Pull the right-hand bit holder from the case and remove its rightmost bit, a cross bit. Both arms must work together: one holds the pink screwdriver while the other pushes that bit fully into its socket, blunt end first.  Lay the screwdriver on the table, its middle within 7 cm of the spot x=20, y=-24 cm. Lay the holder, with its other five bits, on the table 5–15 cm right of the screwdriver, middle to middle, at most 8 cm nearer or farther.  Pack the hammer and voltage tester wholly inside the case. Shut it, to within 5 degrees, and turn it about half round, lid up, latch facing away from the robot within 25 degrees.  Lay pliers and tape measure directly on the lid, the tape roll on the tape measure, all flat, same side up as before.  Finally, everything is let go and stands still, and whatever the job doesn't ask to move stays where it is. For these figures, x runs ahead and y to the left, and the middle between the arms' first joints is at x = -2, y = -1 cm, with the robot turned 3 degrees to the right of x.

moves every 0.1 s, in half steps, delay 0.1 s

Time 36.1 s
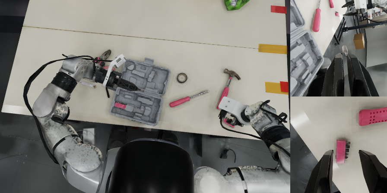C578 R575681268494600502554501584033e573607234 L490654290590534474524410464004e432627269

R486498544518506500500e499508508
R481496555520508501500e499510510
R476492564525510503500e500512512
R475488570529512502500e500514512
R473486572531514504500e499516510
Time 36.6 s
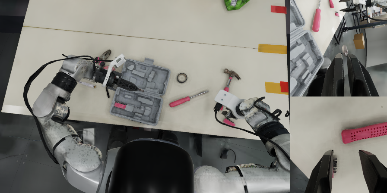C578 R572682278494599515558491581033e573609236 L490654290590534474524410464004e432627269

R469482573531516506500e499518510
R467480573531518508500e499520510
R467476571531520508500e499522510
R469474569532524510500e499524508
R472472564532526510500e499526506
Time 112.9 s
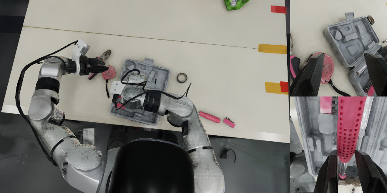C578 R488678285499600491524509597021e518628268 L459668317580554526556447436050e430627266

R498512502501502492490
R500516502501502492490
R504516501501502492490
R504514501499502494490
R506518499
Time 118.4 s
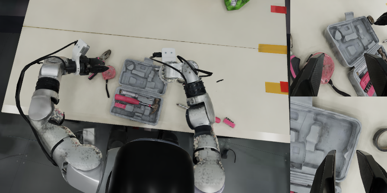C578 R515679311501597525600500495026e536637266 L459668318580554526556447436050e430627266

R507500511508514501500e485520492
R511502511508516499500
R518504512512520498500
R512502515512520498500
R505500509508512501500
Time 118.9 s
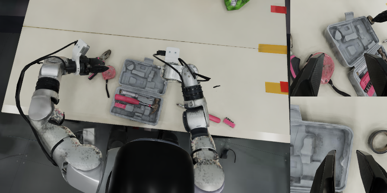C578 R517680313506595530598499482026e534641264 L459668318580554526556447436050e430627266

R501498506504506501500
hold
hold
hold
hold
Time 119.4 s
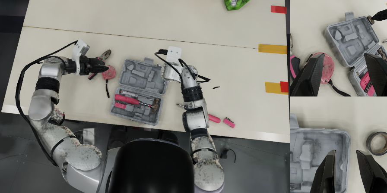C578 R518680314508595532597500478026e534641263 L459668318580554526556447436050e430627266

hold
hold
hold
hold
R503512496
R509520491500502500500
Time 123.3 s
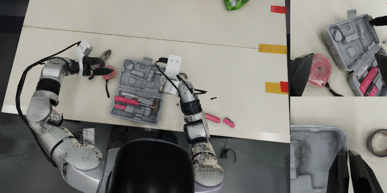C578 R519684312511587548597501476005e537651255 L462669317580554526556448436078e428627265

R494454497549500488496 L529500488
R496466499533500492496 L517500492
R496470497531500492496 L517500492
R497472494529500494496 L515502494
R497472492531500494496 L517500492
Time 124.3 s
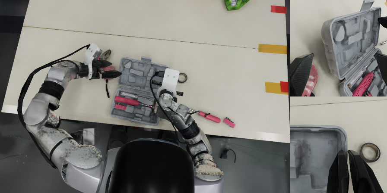C578 R518674309519557580597500477005e540658242 L469669314580554526556447436078e427627263

R499482494520502495496 L509500495
R499488496512502498496 L505500495
R502492498
R502494498
R502496498
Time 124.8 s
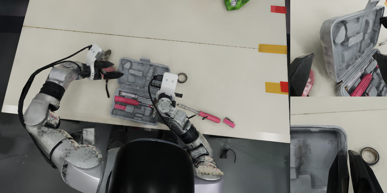C578 R518672308520549585597499478005e540659239 L471669314580554526556447436078e427628263

R502496498
R502496498
R504496498
R504496498
R502496498
R502496498
R504496498
R502496498
R502496498
R502496498
R502496498
R502496498
R502496500
hold
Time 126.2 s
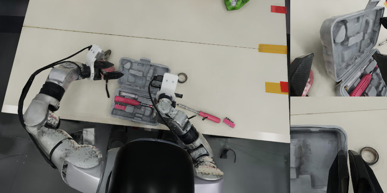C578 R518672308520548585597499477005e541659239 L471669313580554526556447436078e427628263

hold
L511514507492492497500
L524528515481482492500
L533534520483484494500
L537528521492492497500
L535524518500498502486
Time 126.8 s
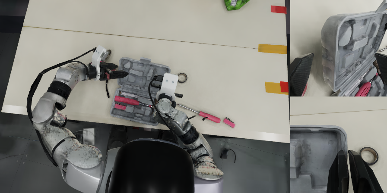C578 R518672308520548585597499477005e541659239 L476674315581553527558440445078e430631265

L532526514502500504486
L517510508511504507493
L506494501515508508500
R500500500500500500520 L502488498513508506500
R500500500500500500520 L505496495506506503500
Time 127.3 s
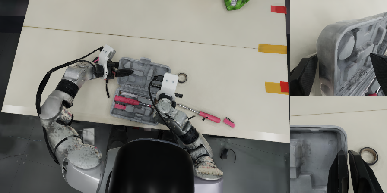C578 R518672308520548586597500477007e540659239 L480676317580553528559443442065e433633266

R500504498498498498514 L504500498
R500508498 L504500498
R499508496 L504500498
R499508496 L504500498
R499508496 L504500499
R500510498 L504502498
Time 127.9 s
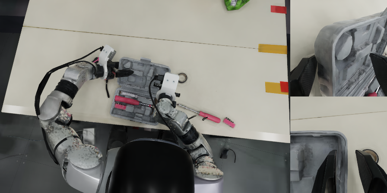C578 R518671308520547586597502476024e540660239 L480676317579554528559445441065e432633266

R502510498
R495500480
R491492461
R512488456
R535488459496496499500
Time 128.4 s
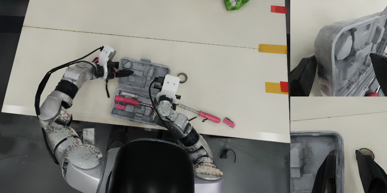C578 R518668305521546586597502475024e541660237 L480676317579554528559445440065e432633266

R560490468494496499536 L499490490510510503493
R569490475494496499536 L496478482521520507493
R548498484494496499522e533492472 L496478484519518506500
R549506490484486500500e544480480 L498478482523520507500
R560512492474474501500 L493474479527524509500
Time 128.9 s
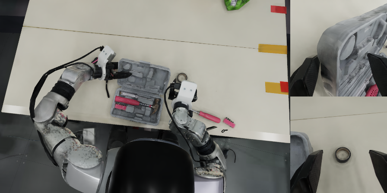C578 R530665300520547586597501476060e552657231 L479673314580554526554453430059e429631264

R578516492466468500500 L490470473534528510491
R572518493464468505500 L490472471534528510491
R576520492462468505500 L490474467533528508495
R578520492462470505500 L490478467535530508500
R582518492462472505500 L490480469535530508493
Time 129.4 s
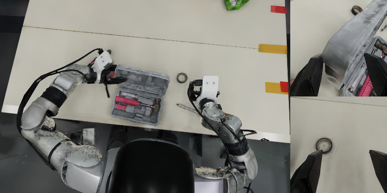C578 R546667300501564576600497501060e566644229 L476668307581554522541475412050e424627260

R584518491462472505500 L488482473537530507493
R563514490474486501500 L488484473537528507500
R537516487484496500500 L487488474537528507500
R513512488490502503500 L486492472537528507500
R517508492494504501500 L484496470537528505500
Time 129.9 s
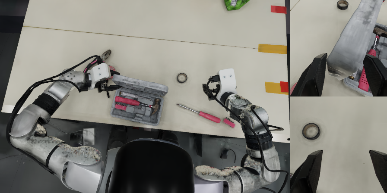C578 R556668299488576564598501518060e572633231 L474666300582554517520500402043e420624254

R517506492494506501500 L484500468537528505500
R515504494496506499500 L484504468537528507500
R517504494496506499500 L484508468537528507510
R515504494496504501500 L482514470537528507510e493512479
R513504492494504501500 L482520470539526505505e495518480
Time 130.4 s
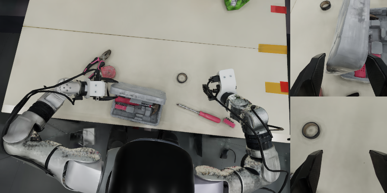C578 R556669299488576564598501517060e572633231 L471668291584554512497526404050e418624250

R515504494496504499500 L485522474539526505500
R515504494494506499500 L490512485527516505500
R515502494496506499500 L494514487523514503513
R515504494496504501500 L494518489521514503513
R513504494496504501500 L494522487521514503507
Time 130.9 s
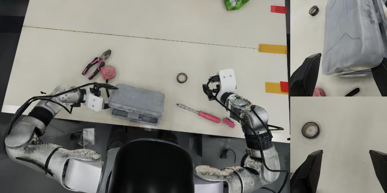C578 R556669299488576563598501517060e572633231 L469672285584553509480546414062e418627248

R515502494496504501500 L493514493514508502500
R515502494496506499500 L493512495512506500500
R515502494496506499500 L496512497512506500500
R515504494494504501500 L495514495512508502500
R513502494496504501500 L495514493512508502500
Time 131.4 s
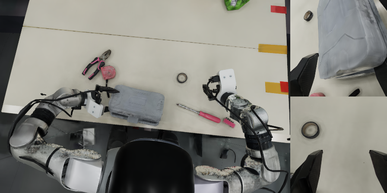C578 R556669299488576564598501517060e572634231 L469676283584553507471556422066e419630247

R515502494496504501500 L495514493512506502500
R515502494496504499500 L495512495510504501500
R515502494496504499500 L496506499
R515502494496506499500 L496502501
R515502494496506499500 L496500502
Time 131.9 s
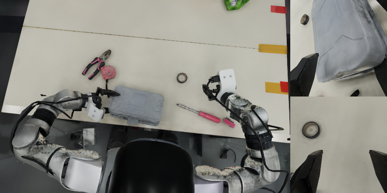C578 R556669299487576563598502518060e572633231 L469678281584554506466561428066e419632247

R513502494496504501500 L496500502
R513502494 L494500503
R513502494 L494500503
R513502494496504501500 L496500502
R515502494496504499500 L496500502
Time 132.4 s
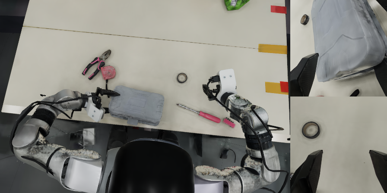C578 R556669299487576563598502518060e572633231 L469678281584554506466561428066e419632247

R515502494496506499500 L496500502
R515502494496506499500 L496500502
R513502494496504501500
R513502494
R513502494 L496500502
R513502494496504499500
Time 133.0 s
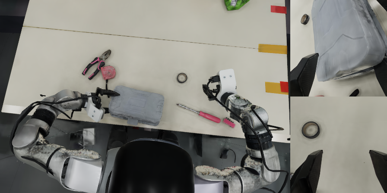C578 R556669299487576563598502518060e572633231 L469678281584554507467561428066e419632247

R515502494496506499500
R515502494496506499500
R513502494496504501500
R513502494
R513502494
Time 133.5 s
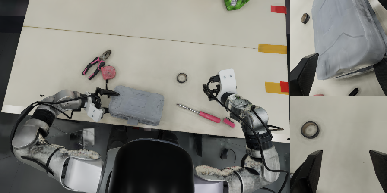C578 R556669299488576563598501517060e572633231 L468678281584554507467561428066e419632247

R513502494496504501500
R515502494496504499500
R515502494496504499500
R515502494496504499500
R515502494496506499500
R515502494496506499500
R512502496
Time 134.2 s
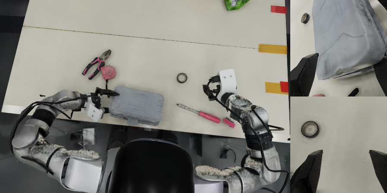C578 R556669299488577563598501517060e572633231 L468678281584554507467561428066e419632247

R510502497
R508500497
R508500497
R508500497
R508500497
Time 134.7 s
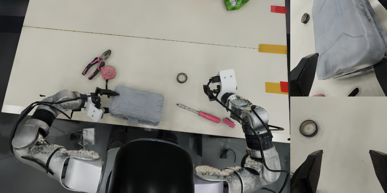C578 R557669299489577563599500517060e572633231 L468678281584554507467561428066e419632247

R508500497
R508500497 L488498500
R508500497 L473498497
R508500497 L465496494
R508500497 L463496493
R508500497 L473480491501504504495
R508500497 L485466490501504506495
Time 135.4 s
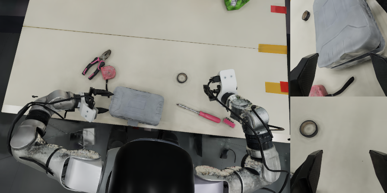C578 R557669299489577563599501516060e572633231 L462677281584554508468561428065e418630247

R506502497 L506462483506512517500
R504502498 L525464477512520527500
R504500499 L535474473514526532500
R504500499 L536484469515528534500
R504500499 L536494469513528535500
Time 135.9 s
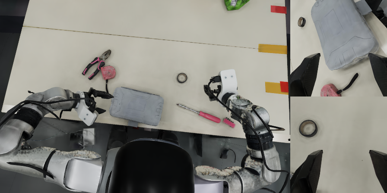C578 R557669298489577562599501516060e572633230 L464669278574567503450559437061e416618245

L533498472513530535500
L531504474513530535500
L527510474511530535500
L525514473509532535500
L523518473507532535500
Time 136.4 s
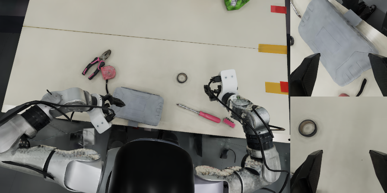C578 R558669298489578562599501516060e572633231 L472667272556583495424549457061e417616248

L517522474505532536500
L515524474503532536500
L513528476502534534500
L511528478500536534500
L510530481500536534500
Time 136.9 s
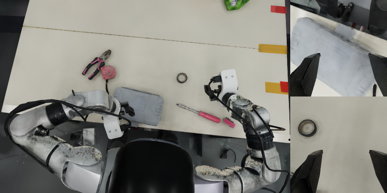C578 R558669298489578562599501515060e572633231 L478671267534593485407530481061e422625257

L508530483498534533500
L499524490499520524500
L499522494499520520500e531490534
L501520496499522520500e533484538
L505522491496524519500
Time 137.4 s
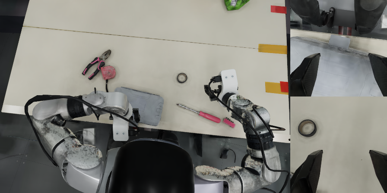C578 R558669298489578562599501515060e572633231 L480675264512597479401513501061e431630266

L500518488496514513500
L499514494498514512500
L502512498498516512500e529484524
L504514498498520514500e536480530
L501518492496520515500
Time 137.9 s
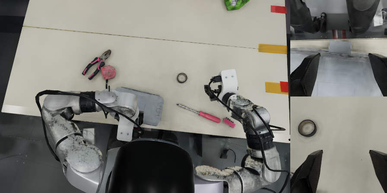C578 R558669298489578562599501515060e572633231 L481678263500597476401504513061e437629271

L501516490495514511500
L498506498499508506500
Le507486509
Le507486507
hold
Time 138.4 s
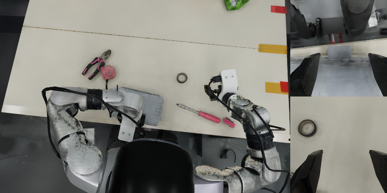C578 R558669298489578562599501515060e572633231 L481680262494596473402499520061e441628274

hold
hold
hold
hold
hold
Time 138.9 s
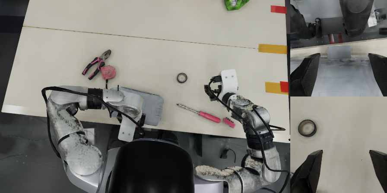C578 R558669298489578562599501515060e572633231 L480680262493596473402499520061e441627274

hold
L505514495512498498500
L507526491518494496500
L508530487520494495500
L505520493514496496500e504496503
L501516496506498499500e509488509
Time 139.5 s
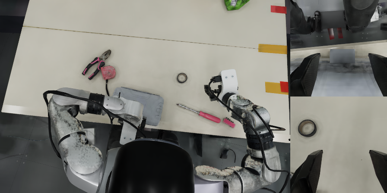C578 R558669298489578562599501515060e572633231 L482683260496598482402499518061e441629274

L496518497
L497522492
L500514498
L498514498
L498516500
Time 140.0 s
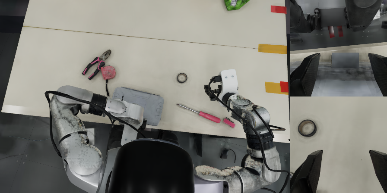C578 R558669298489578562599501515060e572633231 L482686260496599483402499518061e443628275

L498520500e504498503
L498516500e504496503
L496510501
L496506501
L498502500
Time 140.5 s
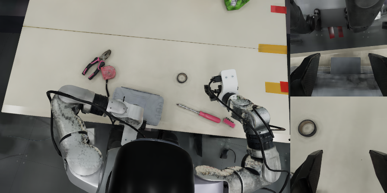C578 R558669298489578562599501515060e572633231 L482689260496598483402499518061e443628275

hold
hold
L498502500502500500460
L498502500502500500460
L498502500500500500460
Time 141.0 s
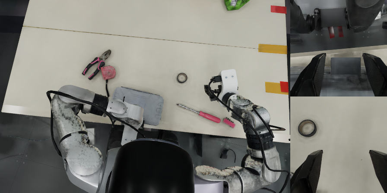C578 R558669298489578562599501515060e572633231 L482689260496599484402499518037e443628275

L496500499500500502473
L496500499498500502488
hold
hold
hold
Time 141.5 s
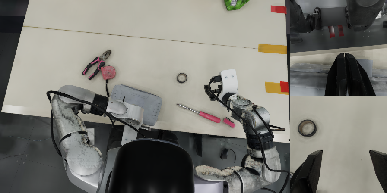C578 R558669298489578562599501515060e572633231 L482689260496599484402499518000e443628275

hold
hold
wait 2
L498492500500500500540
L498484498502500500540
L494484499504506498540
